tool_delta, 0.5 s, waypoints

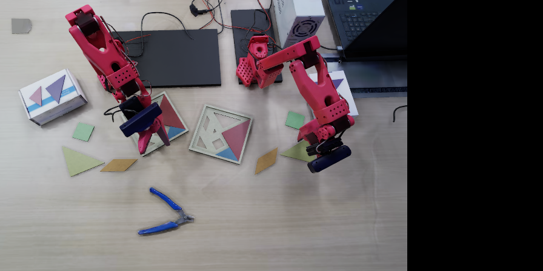R -86 577 184, 41 73 -55, 7 57 82, 115. L 254 605 196, -4 99 12, -51 -12 85, 71. Camera 622, 1 94 34, 100 -1 0

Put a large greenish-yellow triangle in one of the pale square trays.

R494499501500499501500 L501501510500500499499
